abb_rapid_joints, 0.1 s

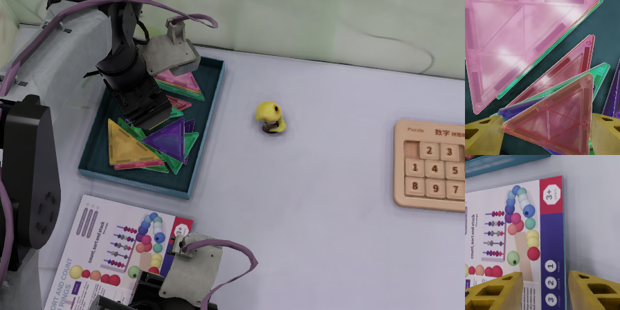R joints 77 95 53 -25 27 83, 154 92 59, 53 22 -82, -11 -94 -33, 34. L joints -5 125 96 -57 7 48, 429 174 30, 6 -12 -99, -80 -60 2, 62. Camera 56 -2 817, 35 4 -94, 11 -99 0
T_ROB_R: MoveAbsJ [76.7,94.9,52.8,-25.4,27.4,82.9], vmax, fine, tool0;
T_ROB_R: g_MoveTo 33.5;
T_ROB_L: MoveAbsJ [-4.9,125.2,95.9,-56.5,6.5,47.7], vmax, fine, tool0;
T_ROB_L: g_MoveTo 61.6;

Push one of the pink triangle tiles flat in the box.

T_ROB_R: g_MoveTo 33.9;
T_ROB_L: MoveAbsJ [-4.9,125.1,96.0,-55.7,6.5,47.5], vmax, fine, tool0;
T_ROB_L: g_MoveTo 59.4;
